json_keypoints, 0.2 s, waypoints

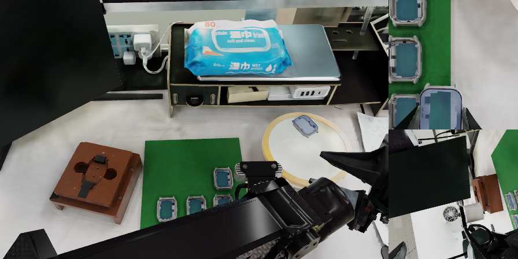R 297 -176 187, 56 83 -9, -22 3 -98, 51. L 275 -91 42, 42 2 -91, -3 -100 -3, 36. Camera 72 19 604, 59 -3 -80, -5 -100 0
{"right": {"points": [230.3, -274.8, 198.9, 304.7, -176.9, 221.9, 289.3, -174.5, 153.1]}, "left": {"points": [225.4, -92.7, 151.5, 274.5, -119.0, 41.5, 276.4, -62.8, 43.3]}}

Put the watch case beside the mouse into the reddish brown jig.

{"right": {"points": [232.2, -260.4, 197.5, 306.2, -162.3, 220.7, 290.3, -159.5, 151.9]}, "left": {"points": [236.4, -61.8, 166.1, 284.6, -85.9, 56.4, 288.1, -40.6, 57.4]}}
